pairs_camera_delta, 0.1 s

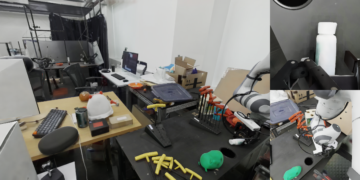R 656 319 828, -26 86 45, -8 -48 87, 59. Camera 611, 1 -93 -36

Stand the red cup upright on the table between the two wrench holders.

position x=-1 y=-2 z=+0 rotation rx=+0.2 ry=-0.1 rz=+0.3 grip=-1
